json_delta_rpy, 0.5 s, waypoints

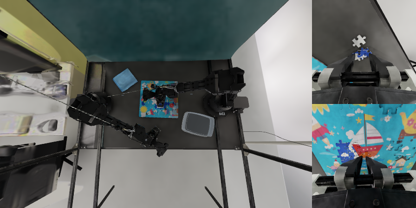R 36 -28 25, 0 1 -100, 100 -3 0, 4. L -235 40 28, -1 -2 -100, -76 65 -1, 35. Camera -156 -10 807, 20 2 -98, 0 -100 -2

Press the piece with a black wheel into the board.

{"right": {"position": {"x": -1.1, "y": -0.5, "z": -3.0}, "rotation": {"roll": -0.8, "pitch": 0.0, "yaw": 0.0}, "grip": 0.04}, "left": {"position": {"x": 3.9, "y": 5.5, "z": -12.7}, "rotation": {"roll": 1.5, "pitch": -0.8, "yaw": 0.2}, "grip": 0.56}}
